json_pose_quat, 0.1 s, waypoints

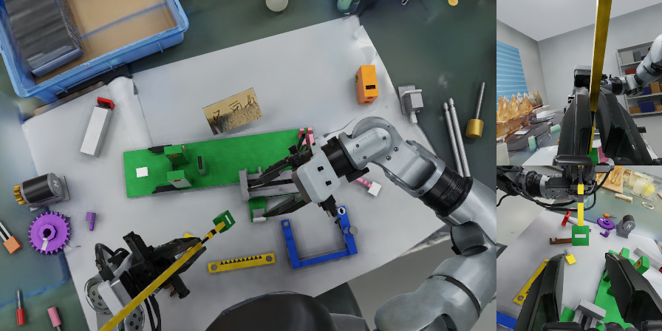R 213 -34 184, -16 94 -30, 95 22 20, 36. L 174 67 238, 8 -84 53, -95 -23 -21, 7. Camera 155 4 824, 17 -5 -98, -30 -95 0
{"right": {"position": [0.213, -0.034, 0.184], "rotation": [0.410, -0.454, -0.666, -0.427], "gripper": 0.036}, "left": {"position": [0.174, 0.067, 0.238], "rotation": [0.503, 0.315, -0.365, 0.717], "gripper": 0.007}}

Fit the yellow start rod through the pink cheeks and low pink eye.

{"right": {"position": [0.211, -0.028, 0.183], "rotation": [0.409, -0.450, -0.669, -0.427], "gripper": 0.035}, "left": {"rotation": [0.503, 0.315, -0.366, 0.717], "gripper": 0.000}}
